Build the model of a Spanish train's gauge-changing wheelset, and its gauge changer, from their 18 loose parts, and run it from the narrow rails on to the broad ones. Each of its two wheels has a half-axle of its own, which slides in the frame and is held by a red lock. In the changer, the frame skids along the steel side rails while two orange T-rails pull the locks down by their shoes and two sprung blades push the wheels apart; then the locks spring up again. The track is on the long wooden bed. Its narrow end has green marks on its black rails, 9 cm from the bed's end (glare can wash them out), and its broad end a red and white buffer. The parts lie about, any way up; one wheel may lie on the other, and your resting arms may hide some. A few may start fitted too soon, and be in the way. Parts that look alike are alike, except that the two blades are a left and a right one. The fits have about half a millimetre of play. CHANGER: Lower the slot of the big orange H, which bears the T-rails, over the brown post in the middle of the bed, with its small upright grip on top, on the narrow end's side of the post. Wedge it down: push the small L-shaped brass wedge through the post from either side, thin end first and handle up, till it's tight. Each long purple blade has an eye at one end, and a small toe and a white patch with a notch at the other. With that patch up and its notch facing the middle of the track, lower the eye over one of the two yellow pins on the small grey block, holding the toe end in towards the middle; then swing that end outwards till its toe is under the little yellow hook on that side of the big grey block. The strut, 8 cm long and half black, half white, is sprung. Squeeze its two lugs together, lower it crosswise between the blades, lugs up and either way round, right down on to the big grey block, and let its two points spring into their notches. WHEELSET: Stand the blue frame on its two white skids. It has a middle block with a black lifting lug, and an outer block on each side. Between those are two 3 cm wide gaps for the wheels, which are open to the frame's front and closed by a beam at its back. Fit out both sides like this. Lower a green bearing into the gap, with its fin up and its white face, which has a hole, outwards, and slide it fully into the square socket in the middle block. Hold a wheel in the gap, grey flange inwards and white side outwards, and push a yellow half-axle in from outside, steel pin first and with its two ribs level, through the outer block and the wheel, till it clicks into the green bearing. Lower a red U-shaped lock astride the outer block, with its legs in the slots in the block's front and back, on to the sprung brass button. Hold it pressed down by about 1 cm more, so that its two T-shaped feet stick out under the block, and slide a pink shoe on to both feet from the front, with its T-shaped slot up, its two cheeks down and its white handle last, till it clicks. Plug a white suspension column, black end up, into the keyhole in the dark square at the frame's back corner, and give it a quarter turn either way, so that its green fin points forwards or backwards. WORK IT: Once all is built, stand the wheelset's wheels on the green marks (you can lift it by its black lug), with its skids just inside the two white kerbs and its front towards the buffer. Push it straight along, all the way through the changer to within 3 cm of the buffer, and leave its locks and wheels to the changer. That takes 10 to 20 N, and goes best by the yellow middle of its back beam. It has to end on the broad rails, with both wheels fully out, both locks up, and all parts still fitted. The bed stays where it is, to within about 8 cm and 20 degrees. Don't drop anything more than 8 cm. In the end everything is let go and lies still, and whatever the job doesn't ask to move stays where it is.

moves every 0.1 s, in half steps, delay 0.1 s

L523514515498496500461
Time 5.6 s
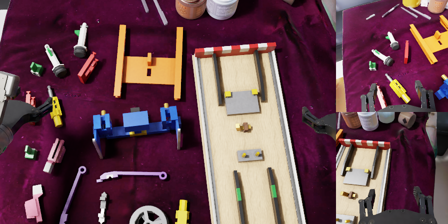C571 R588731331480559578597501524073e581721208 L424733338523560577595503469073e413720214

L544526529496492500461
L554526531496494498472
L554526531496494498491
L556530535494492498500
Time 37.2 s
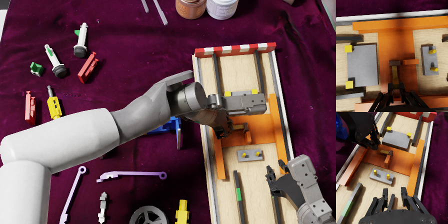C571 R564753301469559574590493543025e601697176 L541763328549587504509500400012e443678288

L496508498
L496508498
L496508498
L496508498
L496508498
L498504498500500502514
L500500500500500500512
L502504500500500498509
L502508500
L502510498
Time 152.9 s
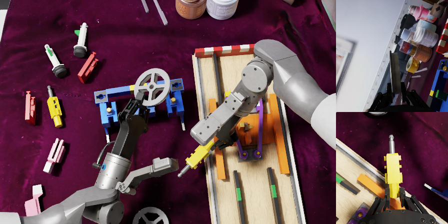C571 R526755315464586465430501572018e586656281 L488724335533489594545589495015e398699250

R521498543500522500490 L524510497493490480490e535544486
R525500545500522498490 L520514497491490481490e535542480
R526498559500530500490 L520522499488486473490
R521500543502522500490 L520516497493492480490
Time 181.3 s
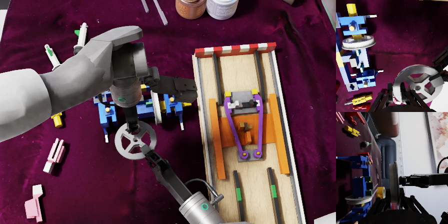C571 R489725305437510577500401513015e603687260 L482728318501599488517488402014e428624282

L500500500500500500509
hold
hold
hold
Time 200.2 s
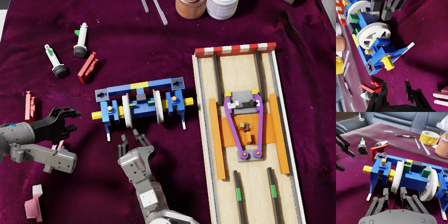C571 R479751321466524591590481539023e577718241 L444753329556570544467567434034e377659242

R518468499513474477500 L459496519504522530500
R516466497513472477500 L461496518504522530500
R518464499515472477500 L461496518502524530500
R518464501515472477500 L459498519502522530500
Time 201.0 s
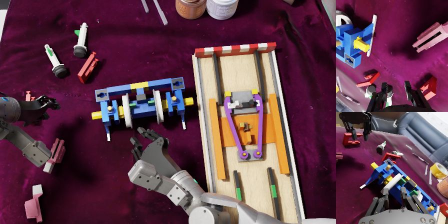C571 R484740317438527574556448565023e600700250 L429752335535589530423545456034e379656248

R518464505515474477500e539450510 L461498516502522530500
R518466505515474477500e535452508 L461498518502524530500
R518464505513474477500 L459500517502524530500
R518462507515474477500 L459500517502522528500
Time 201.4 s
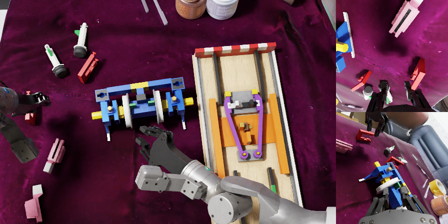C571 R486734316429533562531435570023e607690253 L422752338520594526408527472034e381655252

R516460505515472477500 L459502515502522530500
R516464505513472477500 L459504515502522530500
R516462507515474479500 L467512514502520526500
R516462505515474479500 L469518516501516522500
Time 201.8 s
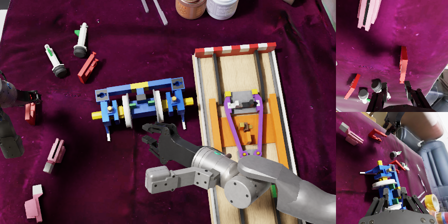C571 R489728315423541549505427568023e612679255 L415752341505596526401508488034e384654256

R510476505509484487500 L482514507499508512500
R508476507509486489500 L490508499
R510480501509482485500 L492504499
R513476509511484487500 L492504499
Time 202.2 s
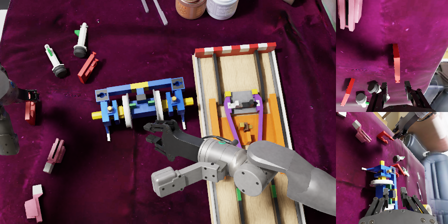C571 R491724314421546540487423563023e614672257 L413754342499597526400501494034e385654258

R509484509506494494500e504494498 L494504498
R508488507504494494500 L494504498
R506486506505490492500 L494504498
R508482507507490492500 L492504499
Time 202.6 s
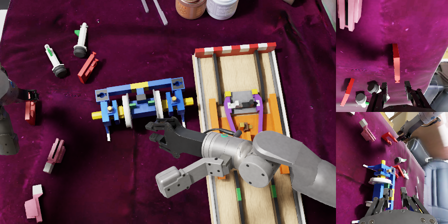C571 R492721314421551535476423559023e615669257 L413754342499597526400501494034e385654259

R509482509507490492500 L492504499
R506484508507490492500 L494504498
R505488510506496496500 L494504496
R502492508 L494504496
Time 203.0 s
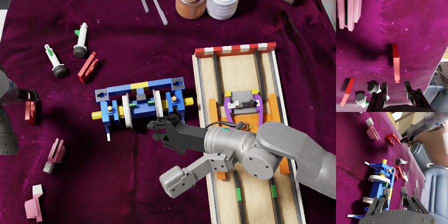C571 R493719314422554531468422554023e615666258 L413754343499597526400501494034e385654259

R502496508 L494504498
R500496508 L494504498
R500496506 L494504498
R502496506 L494504498
R500496506 L494504498
R500496508 L494502498
R500496506 L494502498
R500496506 L494502498
R502496506 L494502498
R502496506 L496502498
R500496506 L496502498
R500496506 L496502500
R500496506 L496502500
R500496506 L494502498
R500496506 L496502498
R500496506 L496502498
R500496504 L496502498
L496502498
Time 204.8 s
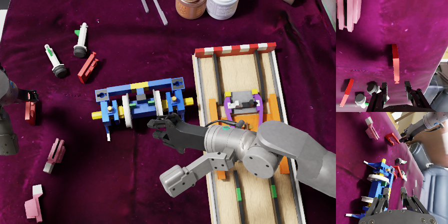C571 R493719315422554531467422553023e615666258 L413754342499597526400501494034e385654259

L496502498
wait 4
L496516504502500500493
L495530508502500500493
L494532506500500500495
L498526506
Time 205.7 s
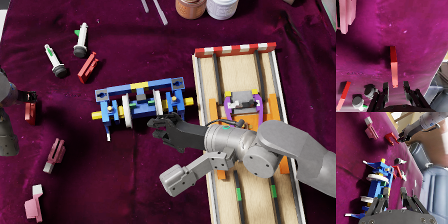C571 R493718315422554531468422553023e615666258 L411758343499596527400501494029e386655259

L498520506
L500518504
L500514504
L500514504
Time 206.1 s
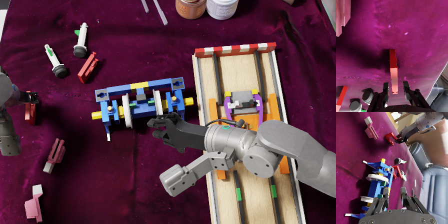C571 R493718315422554531468422553023e615666258 L411761344499596527400501494028e387657261

L500514504
L500514504
L500508502
hold
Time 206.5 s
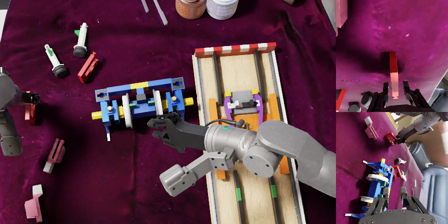C571 R493718315422554531468422553023e615666258 L411764345499596526400501494028e388658263

hold
hold
R500500500500500500540 L500500502500500500473
R500500500500500500540 L500500502500500500473
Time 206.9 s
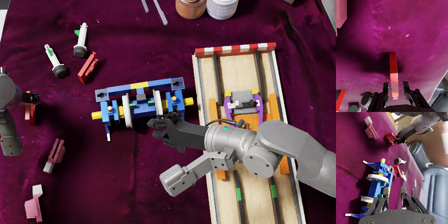C571 R493718315422554531468422553029e615666258 L411764345499596526400501494023e388658263

R500500500500500500528 L502500500500500500484
R500500500500500500509 L502500500500500500491
L502500500500500500491
L502500500500500500491
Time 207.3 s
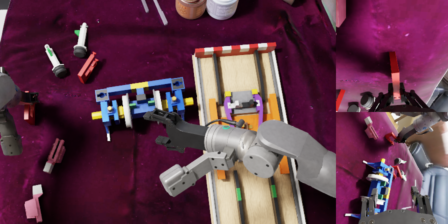C571 R493718315422554531468422553063e615666258 L411764345499596527400500493011e388658263

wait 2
L504474500498500498491
L504446500496500498491
L514428501494496496491
L528428500490494493491
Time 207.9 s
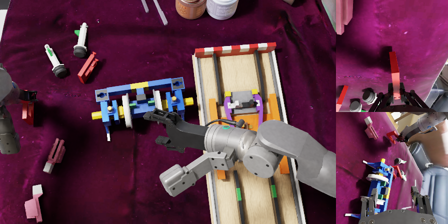C571 R493718315422554531468422553063e615666258 L412759344499597523400501493011e388656262

L534430500488496493491
L536432502490496495491
L540434500490496495491
L542438497488496493491
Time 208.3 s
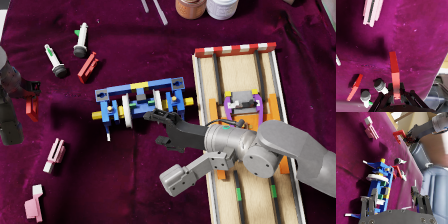C571 R493718315422554531468422553063e615666258 L419746342503599513401505488011e389651264

L548444497488496493491
L552452495488496495491
L554458493488498495491
L558470490488496495491e523486523
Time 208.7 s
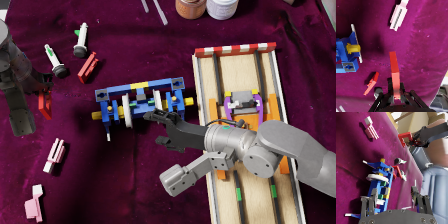C571 R493718315422554531468422553063e615666258 L430736340509600503402509484011e393646268

L564482490488496495491
L567486490488496495491
L567492488488496495491
L565496488488496495491
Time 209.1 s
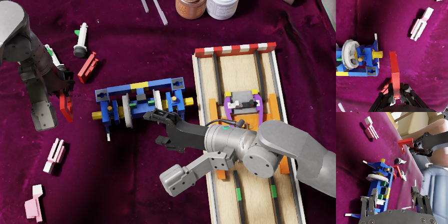C571 R493718315422554531468422553063e615666258 L444732337513599493403512480011e399644273

L565498488488494493491
L565500486486494493491e546478529
L567502486486496495491e552476529
L562498490488496497491
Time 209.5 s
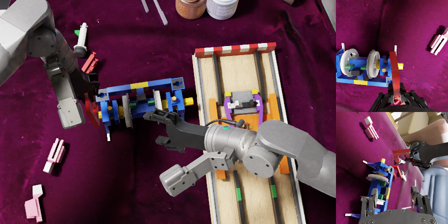C571 R493718315422554531468422553063e615666258 L458732333520597483404515474011e407642278

L563498488488496495491
L559500488488496495491
L554500491490496497491e541492517
L544498493492496497491e537488514
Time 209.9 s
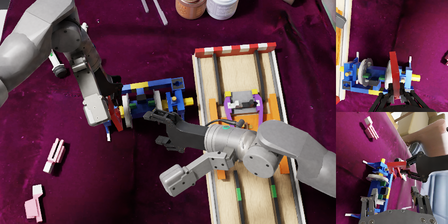C571 R493718315422554531468422553063e615666258 L471731330524594475406516470011e415641283

L518498499
L512496501
L518492499498498498491
L522490497
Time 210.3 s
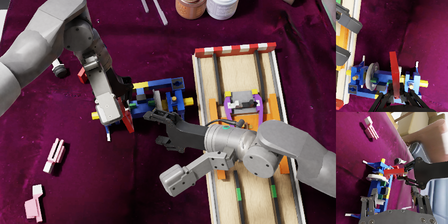C571 R493718315422554531468422553063e615666258 L476731329525593472407516468011e419640285

L518492499
L516492497498500498491e514488503
L516492495e516488503
L508494500
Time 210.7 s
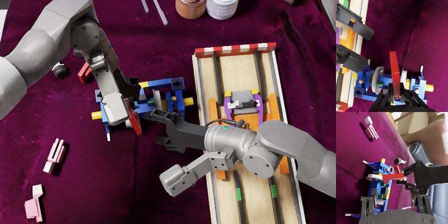C571 R493718315422554531468422553063e615666258 L480730328527592470407516467011e421639285

L510494499498500500491
L510494499
L504496502
hold
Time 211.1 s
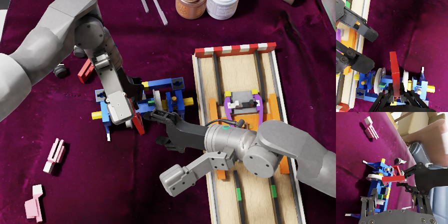C571 R493718315422554531468422553063e615666258 L482729327526592469407516467011e423638286

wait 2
R489510509500498498500
R479518515
R477520513498498498500
R481520509
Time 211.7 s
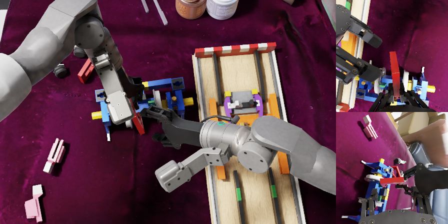C571 R491720317422554531467422553063e612667260 L482729327526592469407516467011e423638286

R484516505
R486516501
R488512503
R488512503
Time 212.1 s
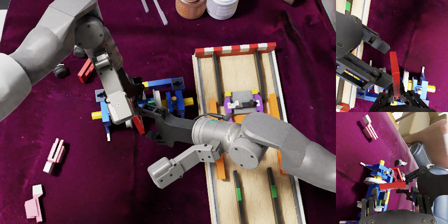C571 R488722319422555530466422553063e609668263 L482729327526592469407516467011e423638286

R490512503
R490512501
R492510500
R496506500
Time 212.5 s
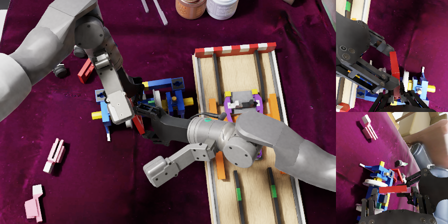C571 R486724320422555530466422553063e608669265 L482729327526592469407516467011e423638286

R500506498
R500504498
R500504498
R500504498
R500504498
R500504498
hold
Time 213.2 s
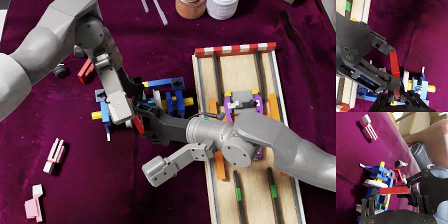C571 R485724320422555530466422553063e607669265 L482729327526592469407516467011e423638286

R500500498500498500460
R500500498500498500460
R500500500500500500460
R500500500500500500460
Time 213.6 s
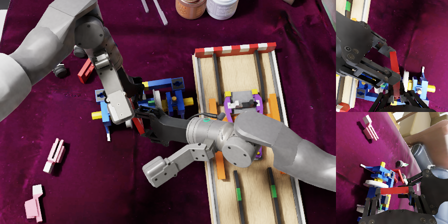C571 R485724319422555530466423553050e607670265 L482729327526592469407516467011e423638286

R500500500500500500460
R500500500500500500460
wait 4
L500502500500498500514
L500502500500498500512
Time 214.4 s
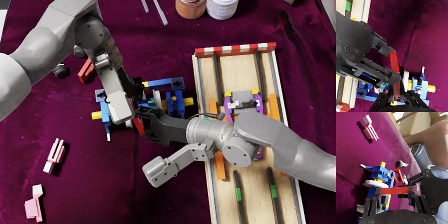C571 R485724320422555530466423553050e607670265 L482729327526592470407516467011e423638286

L500500500500500500509
hold
hold
hold
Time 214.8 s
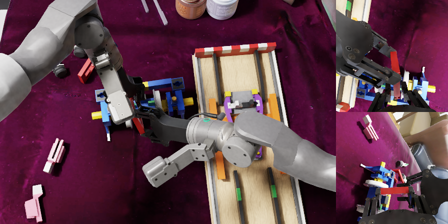C571 R485724320422555530466423553050e607670265 L482729327527592470407516467021e423638285

hold
L498494502
L496488504
L494484506
L494484506
L489470511500496498500
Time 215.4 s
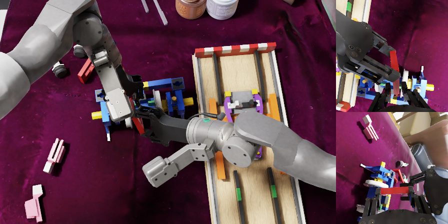C571 R485724320422555530466423553050e607670265 L481727328526591469407516467021e422637285

L483458515500490496500
L474476506500478492500
L467498492499468488500
R489502509486504499490 L463516478497466488500
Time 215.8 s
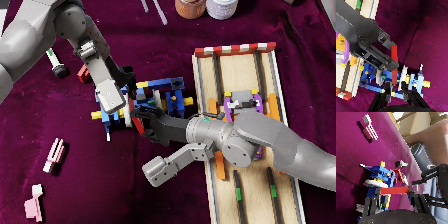C571 R485724320422555530466423553050e607670266 L478721329534590473412520457021e417635282

R479506519472508498490 L464518476497464488500
R474502528470510498490 L466520476495464488500
R474502530470510496490 L466522476495466488500
R474502528468510496490 L468524476497466488500e422542445
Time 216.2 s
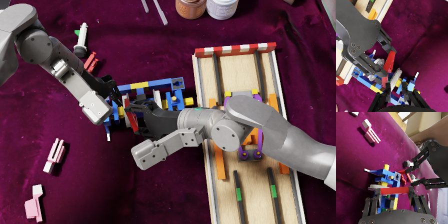C571 R481726322424561522468435569050e601670270 L471724326548586482429527435021e402636273

R474502530468510498490 L468522474497466486500e422552437
R474502528468510498490 L474520474495464484500
R474504528468510498490 L474524476495464486500
R474502528468510498490e445514523 L472526474497466486500
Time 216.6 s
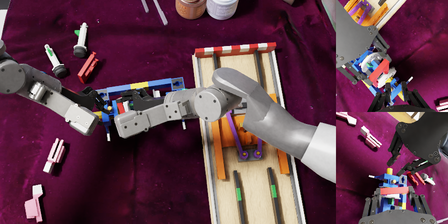C571 R476728327427567512472455585050e591671276 L465728322560580494450531419021e388643261

R476504528468510498490e443514520 L470526474497466488500e451542427
R474506526466512500490 L470526474495464488500e457544425
R476508526466512498490 L474522476495464484500
R476510526468510496490 L472524474495466486500
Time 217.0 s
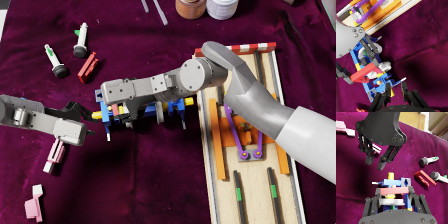C571 R471729332429570500478477595050e579673281 L459733318566574509476533409021e380650247

R476512526468510498490 L470526474495466488500
R483524519474508500490 L472526474495466486500
R491538513482506499490 L472526474495464486500
R496526504490504499490 L470526472495464488500
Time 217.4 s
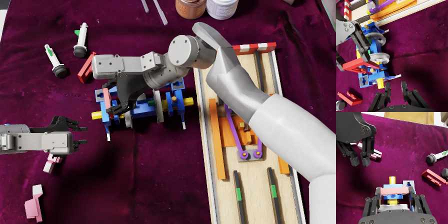C571 R467733336429570490483497599050e567673283 L453737314569568525503532405021e375655233

R498510498 L472526472495466486500
L472526474495466486500
L470528472495464486500
L472526472495464486500
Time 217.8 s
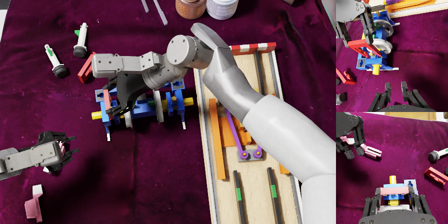C571 R467735336430570489484500599050e564674283 L447741310567562542530529409021e374657221

L472528472495466486500e502490464
L472526474495466486500e501484476
L470530470493466488500
L472530468493466488500
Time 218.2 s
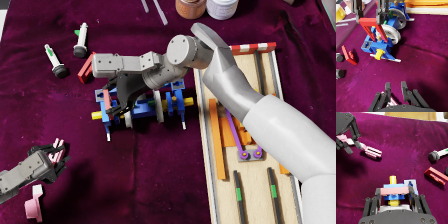C571 R467735336430570489485500599050e564674283 L441746307560556557555523420021e374656213

L474528470495466486500
L474528472495466486500
L472528472493466488500e499486512
L472528472495466488500e498486524
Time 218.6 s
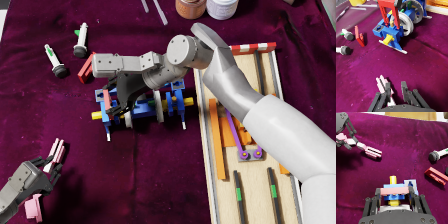C571 R467735336430570489485500599050e564674283 L434750302548552570576515437021e374655210

L478530469495468488500
L489522477494482492500
L491518481496486492500
L485514487498480492500
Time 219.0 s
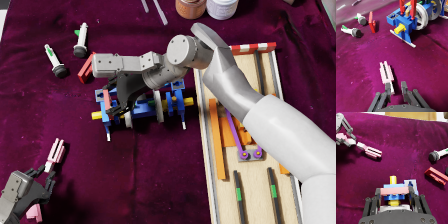C571 R467735336430570489484500599050e564674283 L429754299537551578588508453021e374654214

L487520483496482494500
L491514487498488494500e499502524
L495514490498490494500e500504526
L494518494498490496500
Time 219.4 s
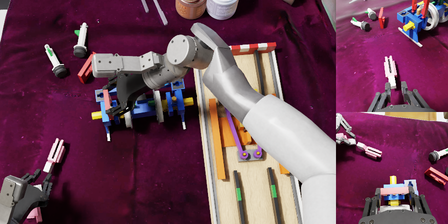C571 R467735336430570489484500599050e564674283 L427756297530550581593503463021e374655217

L494518496498490498500
L494516498498490496500
L496514496498492496500
Re500490504 L496510496
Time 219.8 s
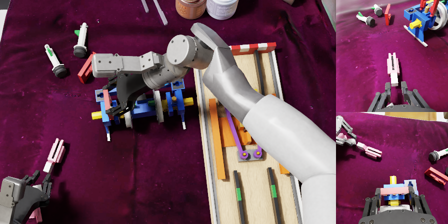C571 R467735336430570489484500599050e564674283 L426759297526549583595500470021e374657221

Re500490504 L498506496
R504502504 L498504498
R502500504
hold
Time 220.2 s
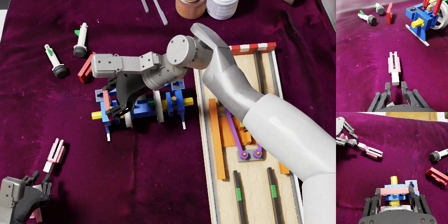C571 R466735335430570488484501599050e564673284 L425760297525550583596500471021e374657222

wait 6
L505510512500500500509
L507518524500500500509
L510516525500502500506
L507510524
L505506522
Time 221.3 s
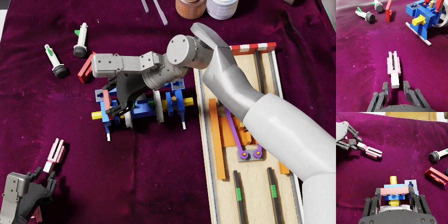C571 R467735336430570488484501599050e564673284 L426763300525551582596499471029e374660226

L505504520
L503504518
L503504516
L503504516
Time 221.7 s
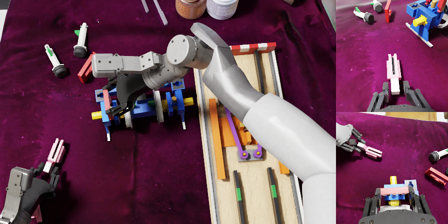C571 R467735336430570488484501599050e564673284 L427765303526551582596499471029e375662229

L503504516
L501500512
L500498506
L500498504
